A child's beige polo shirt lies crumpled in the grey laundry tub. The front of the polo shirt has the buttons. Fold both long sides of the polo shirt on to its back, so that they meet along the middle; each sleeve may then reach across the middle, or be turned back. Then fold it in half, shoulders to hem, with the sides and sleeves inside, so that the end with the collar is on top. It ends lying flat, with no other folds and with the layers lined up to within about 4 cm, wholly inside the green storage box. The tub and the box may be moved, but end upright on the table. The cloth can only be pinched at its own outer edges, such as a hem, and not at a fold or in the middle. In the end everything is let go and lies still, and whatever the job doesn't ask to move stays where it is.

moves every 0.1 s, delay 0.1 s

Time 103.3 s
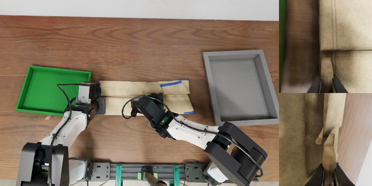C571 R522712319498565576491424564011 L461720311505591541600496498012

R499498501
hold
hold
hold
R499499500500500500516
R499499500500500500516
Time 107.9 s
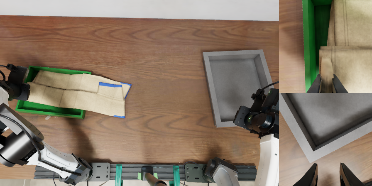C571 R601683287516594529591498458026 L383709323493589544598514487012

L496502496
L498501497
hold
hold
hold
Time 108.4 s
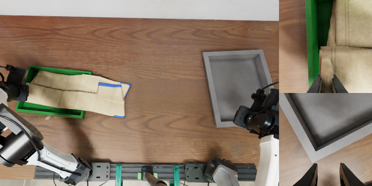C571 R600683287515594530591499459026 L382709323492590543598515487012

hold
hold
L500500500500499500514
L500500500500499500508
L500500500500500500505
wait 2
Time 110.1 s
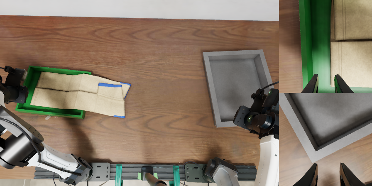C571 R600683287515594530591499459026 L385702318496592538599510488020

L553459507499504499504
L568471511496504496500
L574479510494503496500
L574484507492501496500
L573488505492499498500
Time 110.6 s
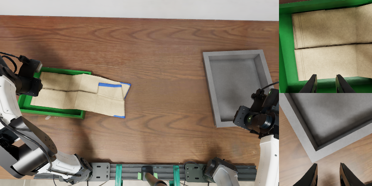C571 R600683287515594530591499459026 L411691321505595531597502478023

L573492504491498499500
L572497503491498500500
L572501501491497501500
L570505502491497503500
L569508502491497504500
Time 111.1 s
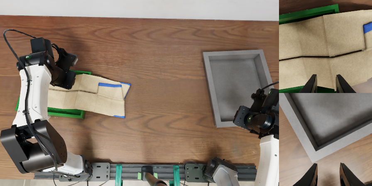C571 R600683287515594530591499459026 L443691324508598518596497471023

L567514503492497505500
L566520505492496506500
L565523505492496507500
L565524506493497508500
L562525505495497508500
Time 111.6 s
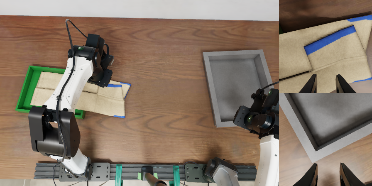C571 R600683287515594530591499459026 L474699327503600506594499467023

L559526504496497509500
L544520503498497508500
L530514502499497507500
L514506500500496505500
L504502501501497504500
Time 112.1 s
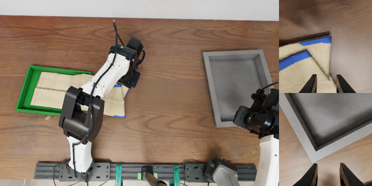C571 R600683287515594530591499459026 L493707328497600502594504466023

L500501500501498503500
hold
L499501498
L499501498
L499501499
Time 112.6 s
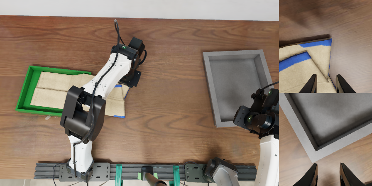C571 R600683287515594530591499459026 L493706329495600503595506468023

L499501498
L500502498
L501502498
L501502498
L500502498
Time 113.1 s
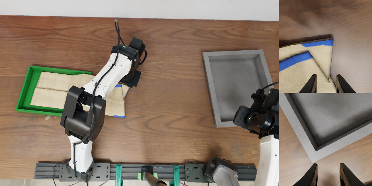C571 R600683287515594530591499459026 L493706329494600503595507468023

hold
L500501499
L500512499499502500500
L501521500499504500500
L500527498498505500500
L499520496498504501500
L499515496498504500500
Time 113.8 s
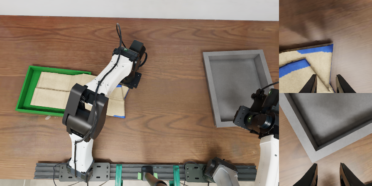C571 R600683287515594530591499459026 L493713329493600502594507466023

L500513498500504500500
L500514498500504500500
L499514497499503500500
L499513497498503500500
L499512497
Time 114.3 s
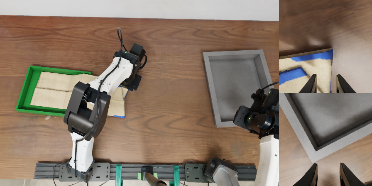C571 R600683287515594530591499459026 L493717329494600503593507465023

L499513498
L499512497
L499509497
L498506497
L499504498
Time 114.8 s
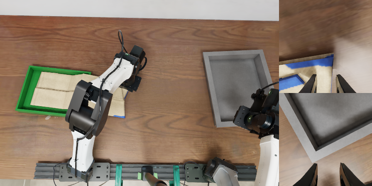C571 R600683287515594530591499459026 L493720329493600502593507464023

L499504498
L499504498
L499504498
L499503498
L500502499
hold
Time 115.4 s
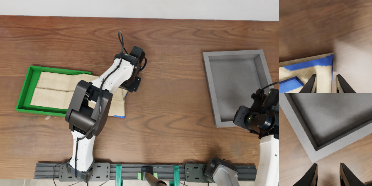C571 R600683287515594530591499459026 L493720328493600502593507463023

hold
hold
hold
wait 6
L500500499500500500477
L500500499500500500477
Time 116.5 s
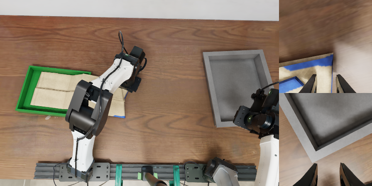C571 R600683287515594530591499459026 L493720329494600503592507462012

L499500498500500501489
L499500499500500501489
L499500499500499501489
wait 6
L497493500501500499490
L496486500502499498490
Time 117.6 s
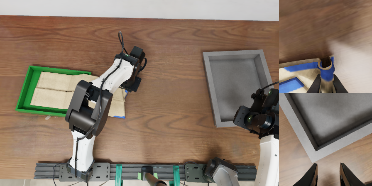C571 R600683287515594530591499459026 L493721328494600502593507463012

L491468501505498496490
L489451503509498494490
L486433507513497491490
L486421511516496489490
L483422511515496490490
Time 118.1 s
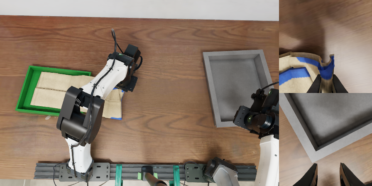C571 R600683287515594530591499459026 L487707327497600508594505468012

L481426510513496492490
L478428513512495493490
L476424518514495493490
L471424519515495494490
L468426518515495495490
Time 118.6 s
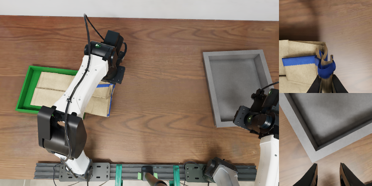C571 R600683287515594530591499459026 L476686328500599513597503478012

L462432517513495496490
L457437516512495497490
L457448516511496497490
L459459515509497498490
L466471512507499498490
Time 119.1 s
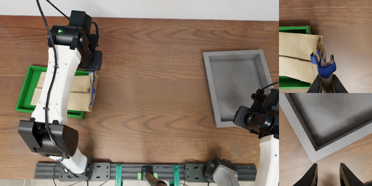C571 R600683287515594530591499459026 L458669332499598520599503490012

L466483513506499498490
L464490512505499498490
L464492511505499499490
L464495512505500499490
L464497513505500499490
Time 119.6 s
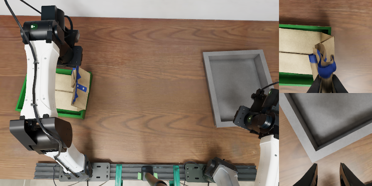C571 R600683287515594530591499459026 L443670334499598518600502497012

L465498514506500500490
L464502513506501500490
L464505512506501500490
L466508509504501500490
L468515507502501499490
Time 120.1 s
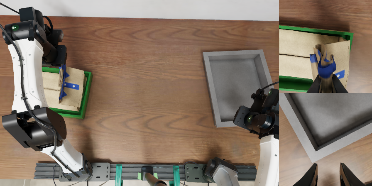C571 R600683287515594530591499459026 L428675337498598520600502501012

L468519506502501499490
L470519506
L471520505502501497490
L471521506501502494490
L473521506501502493490
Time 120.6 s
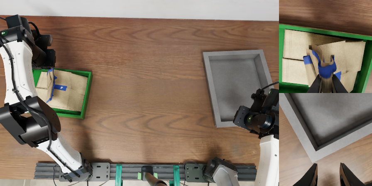C571 R600683287515594530591499459026 L415686338499599517600500504012

L474521508503502493490
L476514512506503493490
L479508512507503494490
L482505512507503494490
L485501513508503495490
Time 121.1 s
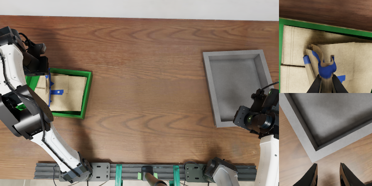C571 R600683287515594530591499459026 L407700337510599512599489506012

L486498514508503497490
L486497513507502498490
L487497512507502498490
L487496511507502499490
L487495510506502499490
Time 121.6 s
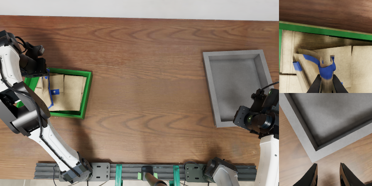C571 R600683287515594530591499459026 L405703338516598513598483505012

L486495511506501500490
L485496510506501500490
L487495508506501500490
L487493508506501501490
L488491509506501502490
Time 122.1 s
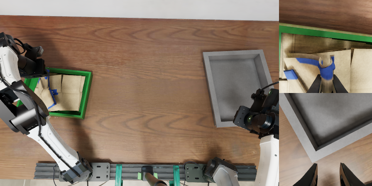C571 R600683287515594530591499459026 L404705338518597514598481505012

L489490509506502502490
L490490509506502502490
L490490510506501502490
L492491508505501501490
L495494505503501501490
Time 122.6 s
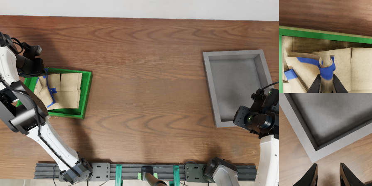C571 R600683287515594530591499459026 L401704340517597517598482504012

L498497503
hold
hold
hold
hold
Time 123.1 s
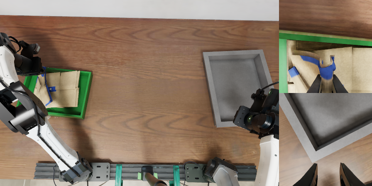C571 R600683287515594530591499459026 L401703341517597518598482503012

hold
hold
hold
hold
hold
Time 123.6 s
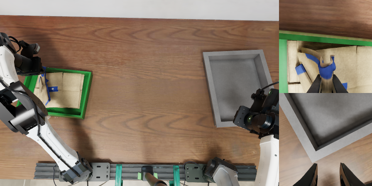C571 R600683287515594530591499459026 L401703341517597518598482503012

hold
hold
hold
L501500499500500500515
L501500499500500500515
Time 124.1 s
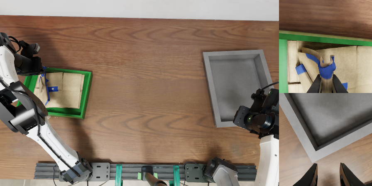C571 R600683287515594530591499459026 L401703341517597518598482503014

L501500499500500500511
hold
hold
hold
hold
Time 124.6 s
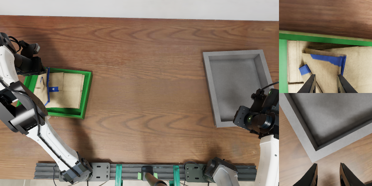C571 R600683287515594530591499459026 L401703341517597518598482503025

hold
L497500499499499501500
L494500500498499502500
L484500501496499507500
L474500503494498511500
L469497503492498513500
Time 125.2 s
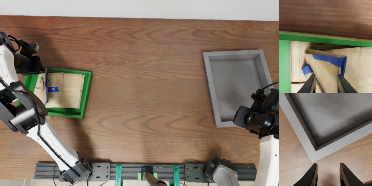C571 R600683287515594530591499459026 L398702342513598517599486503025

L468494501491498513500
L470482493494498511500
L473472486497498508500
L473473474499499506506
L471479468500500505506
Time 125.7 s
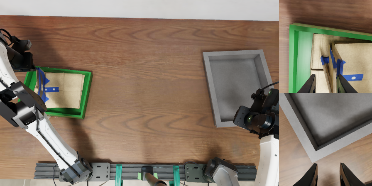C571 R600683287515594530591499459026 L390696339505599511600494506028

L476482463499501504500
L478475462500502504500
L480471462502502505500
L482473463501502504500
L484476466501503504508
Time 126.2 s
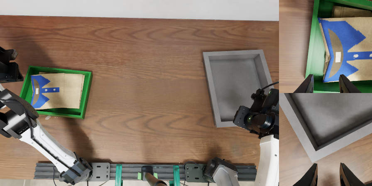C571 R600683287515594530591499459026 L381692324505599510600494508030

L487480471500503504508
L490483474500503503500
L492483478500502503500
L493484480500502503500
L495485483500502503500
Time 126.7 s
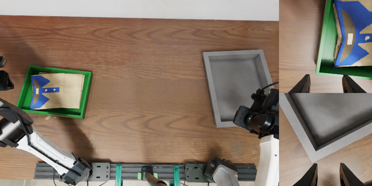C571 R600683287515594530591499459026 L376689316504599511600496507038

L497485485500502503500
L497486486
L497486486
L497486485
L497486486
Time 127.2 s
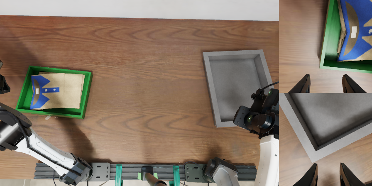C571 R600683287515594530591499459026 L374688313503599511600496506038

L499487490
L500488492
L501488494
L501488494
L500488494
L501488494
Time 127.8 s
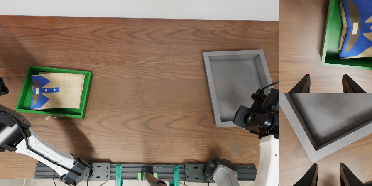C571 R600683287515594530591499459026 L374687312504599511600496505038

L500490495
L499494496
L499499497
L499503498
L499503499
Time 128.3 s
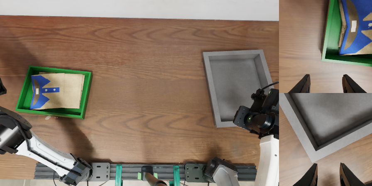C571 R600683287515594530591499459026 L374684310501599511600498505038

L500502500
hold
hold
hold
hold
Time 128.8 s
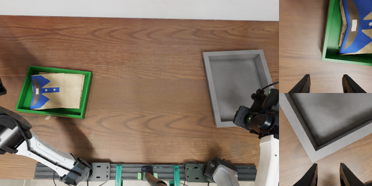C571 R600683287515594530591499459026 L374684310501599511600498505038

hold
hold
hold
hold
hold
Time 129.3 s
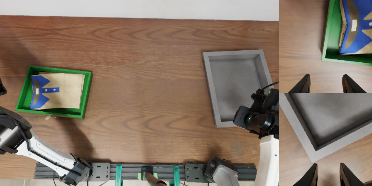C571 R600683287515594530591499459026 L374684310501599511600498505038

hold
hold
hold
hold
